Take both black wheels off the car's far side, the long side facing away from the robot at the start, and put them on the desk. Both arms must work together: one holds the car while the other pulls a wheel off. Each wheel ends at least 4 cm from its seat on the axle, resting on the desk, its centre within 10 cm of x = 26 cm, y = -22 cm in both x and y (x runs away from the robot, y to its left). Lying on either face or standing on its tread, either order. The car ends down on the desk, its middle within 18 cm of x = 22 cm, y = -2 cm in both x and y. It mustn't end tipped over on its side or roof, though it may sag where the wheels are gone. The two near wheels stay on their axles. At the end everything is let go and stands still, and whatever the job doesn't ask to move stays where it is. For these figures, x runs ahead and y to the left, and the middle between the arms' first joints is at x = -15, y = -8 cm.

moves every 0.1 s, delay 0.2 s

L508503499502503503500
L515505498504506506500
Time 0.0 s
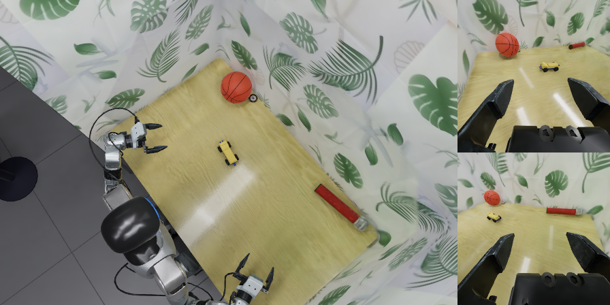C573 R522796247546526585587506451082e462804209 L437802356592529526529490405083e391811307

L526509497508510511500
L532511496510512513500e496492515
L537513496511514515500e498490519
L538513494511515515500
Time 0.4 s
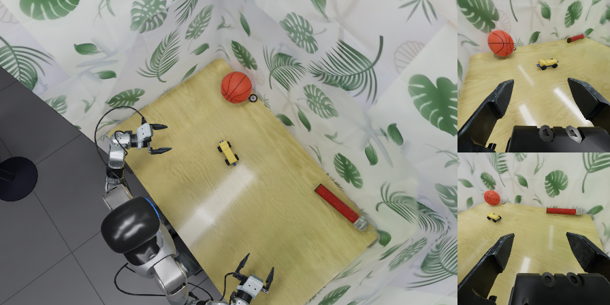C573 R522796247546526585587506451082e462804209 L444805355591537519520500402083e392809310

L539513493510515514500
L537514495511513515500
L537514496511513515500
L536515496511513516500
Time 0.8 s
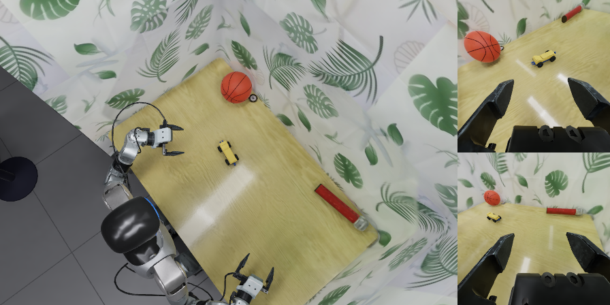C573 R522796247546526585587506451082e462804209 L457810353585551508501514401083e394805317

L535515497511513516500
L534515497511513516500
L530516498511513516500
L528515499511513516500
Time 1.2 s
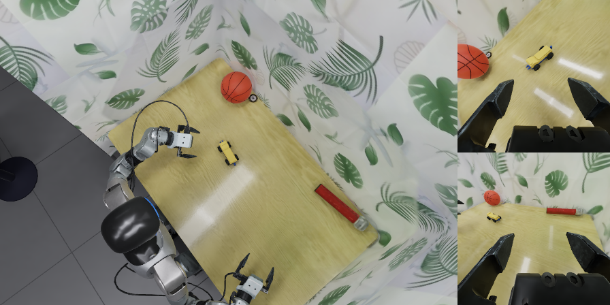C573 R522796247546526585587506451082e462804209 L470814351575566502480525405083e401801326

L525514500512513515468
L523513500512514515468
L520513500512514515480
L519511501512513515500
